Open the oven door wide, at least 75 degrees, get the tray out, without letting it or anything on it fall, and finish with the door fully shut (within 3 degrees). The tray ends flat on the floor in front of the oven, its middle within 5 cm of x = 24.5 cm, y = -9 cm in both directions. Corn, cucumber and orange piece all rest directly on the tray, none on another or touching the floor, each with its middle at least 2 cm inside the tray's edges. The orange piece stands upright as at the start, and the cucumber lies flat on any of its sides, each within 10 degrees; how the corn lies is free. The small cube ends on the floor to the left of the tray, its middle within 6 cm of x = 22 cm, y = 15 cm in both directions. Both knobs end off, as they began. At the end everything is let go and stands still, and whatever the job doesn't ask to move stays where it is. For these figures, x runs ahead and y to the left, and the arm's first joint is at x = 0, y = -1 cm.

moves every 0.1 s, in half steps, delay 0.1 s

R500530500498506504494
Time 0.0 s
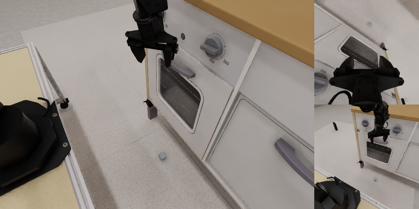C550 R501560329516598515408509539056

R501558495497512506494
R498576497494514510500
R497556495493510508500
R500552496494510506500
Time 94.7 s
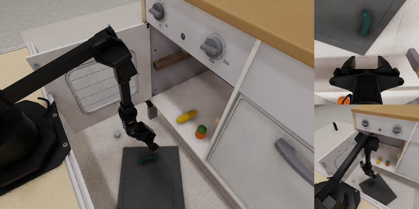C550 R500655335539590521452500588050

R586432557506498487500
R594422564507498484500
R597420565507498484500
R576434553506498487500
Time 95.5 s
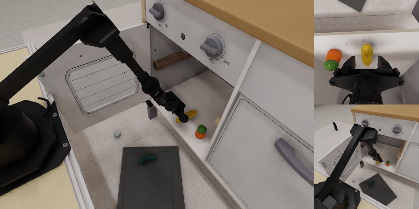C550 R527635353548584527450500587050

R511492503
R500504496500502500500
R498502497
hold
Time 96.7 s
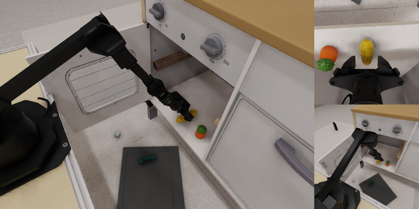C550 R530640355549583528451500587050

R505518501
R504518502
R501518502
R501520502498498501500
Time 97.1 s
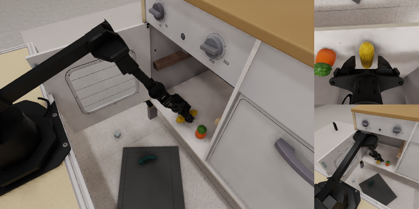C550 R531643355550582528451500587050

R501514502
R500506500
R499498498
R497500499500500500495
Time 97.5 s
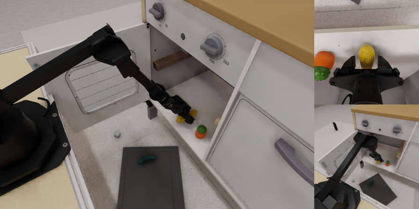C550 R532644355550582528450500587050

R500500500502500499495
R499502498500500500492
R500500500500500500492
R501498502500500500492
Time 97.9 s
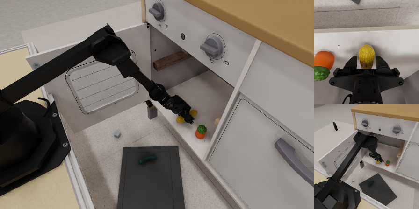C550 R532644355549582528450500587041

R500500500500500500492
R501500502502500499492
R501500502502500499492
R502498499500500500492
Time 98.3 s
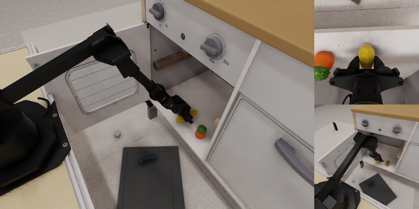C550 R532644356549582528450500587029

R502500499500500500492
R500500500500500500495
R499500503500500500495
R501498502500500500506
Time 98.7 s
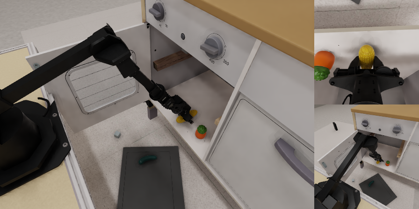C550 R532644356549582528450500587028

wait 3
R486468492502502496500
R471436482505502493500
R453448474502500496500
R449468471500498500500
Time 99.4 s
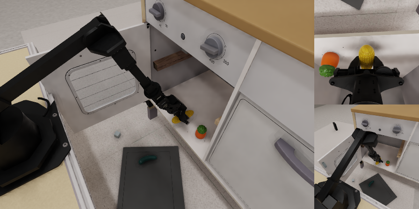C550 R526637352551581528451500587028

R439492466499500505500
R437500462497500506500
R440502463497500506500
R441504462496502505500
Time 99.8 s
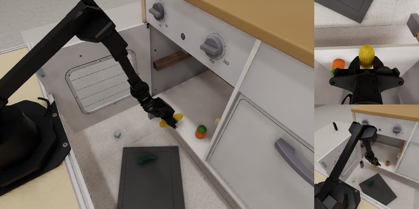C550 R512638344546585526451500587028

R464500477
R473510476499502503500
R475518468499504503500
R466526460499506505500
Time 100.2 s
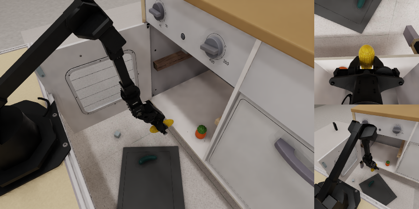C550 R506639340545586525452500588028

R464532454499506505500
R471546450498510504500
R483556445498514501500
R487558445500516500500
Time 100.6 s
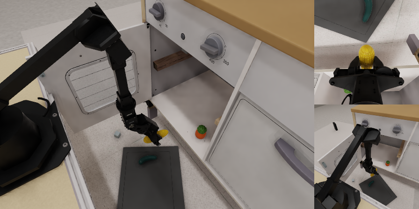C550 R501645332545587522455500590028

R488560442500518500500
R494560446501518497500
R494562446502518496500
R494542462501512497500
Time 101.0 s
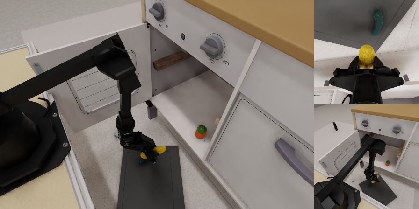C550 R499658321548586517467500594028

R495542464501512497500
R499550462501514493500
R494562453501516493500
R491544464501512497500
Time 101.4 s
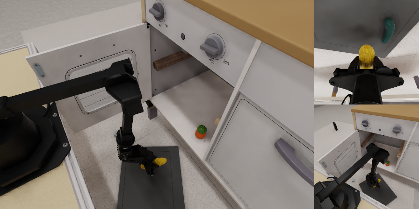C550 R499667314553584513475500597028

R489540476501508497500
R493540483500506496500
R491544484
R489538485499504498500
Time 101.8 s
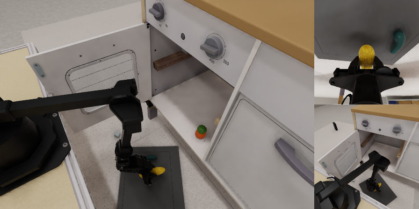C550 R497674310554583511479500598028

R497530490
R496524493
R496520493
R497518495499502498500
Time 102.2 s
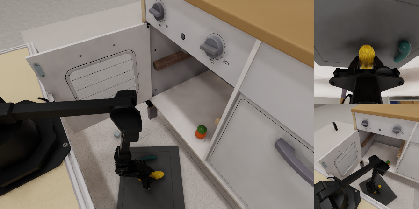C550 R497679309556582511480501598028

R495518496
R497514495
R496506500
R491502505501498502500
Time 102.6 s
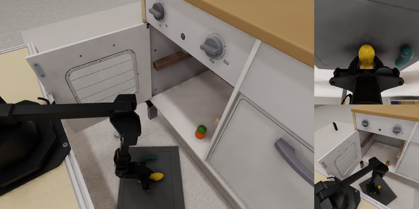C550 R497681309556582510481501598028

R492502502501498502521
R497502502501498502521
R497500502501498502513
hold
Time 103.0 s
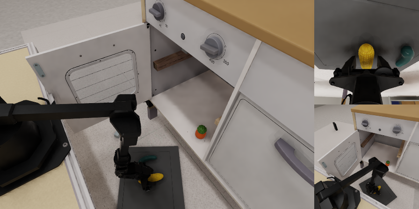C550 R497681309556582510481501598048

hold
hold
hold
hold
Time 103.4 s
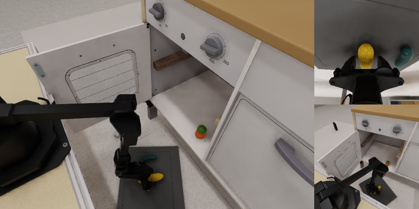C550 R497681309556582511480501598048

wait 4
R497454499498500504500
R493408499498500508500
R519386512500498500508
R551386529504494486508
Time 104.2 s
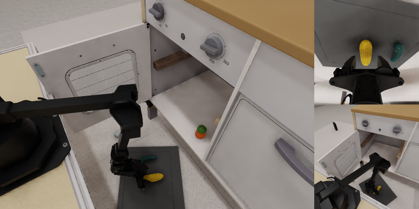C550 R494669309551585510480501598051

R575404542505492476505
R591418554506490471500
R596426560509490467500
R591428559509490467500
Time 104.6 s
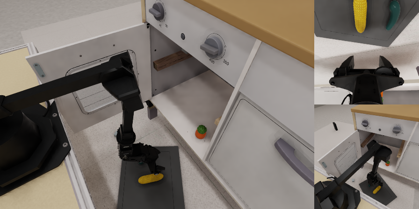C550 R508653317563576517473501596056

R593426558510492465500
R593426558512494465500
R576438549511494471500
R559448538508496477500
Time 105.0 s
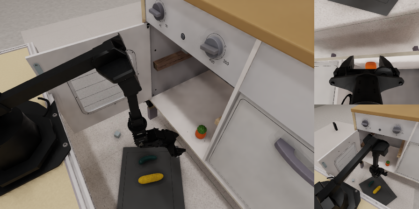C550 R525641327576560525469501595056

R549454534507498480500
R550454536509496479500
R531474522505498488500
R509492504
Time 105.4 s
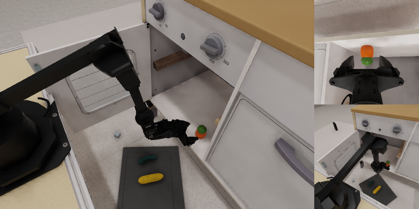C550 R533634333581551528467501594056

R497504495499502503500
R495508491
R499506494
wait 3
R512498505497502511500
R526498508492502523500
R532510512492502523500
